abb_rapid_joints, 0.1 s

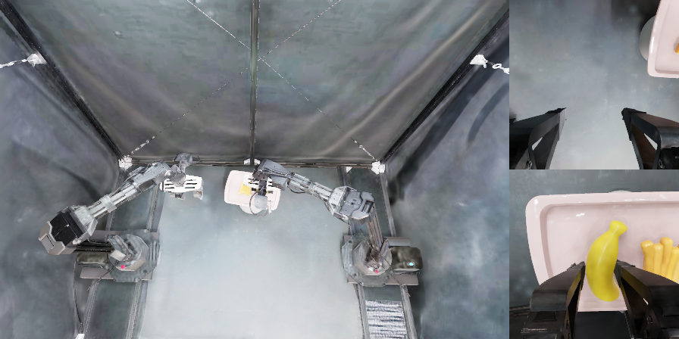R joints -29 28 -21 0 82 -111, 245 -43 131, 0 0 -100, 14 99 0, 27. L joints 45 -15 25 -10 72 -42, 185 225 200, -2 -22 -98, -4 -97 22, 62. Camera -217 0 1250, 45 -1 -89, 2 -100 2
T_ROB_R: MoveAbsJ [-28.8,28.2,-20.8,-0.3,81.9,-111.2], vmax, fine, tool0;
T_ROB_R: g_MoveTo 27.4;
T_ROB_L: MoveAbsJ [44.9,-15.2,24.6,-9.7,71.7,-41.6], vmax, fine, tool0;
T_ROB_L: g_MoveTo 62.1;

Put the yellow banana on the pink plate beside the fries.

T_ROB_R: MoveAbsJ [-28.6,28.0,-21.1,-0.6,82.0,-110.9], vmax, fine, tool0;
T_ROB_R: g_MoveTo 41.3;
T_ROB_L: g_MoveTo 62.4;
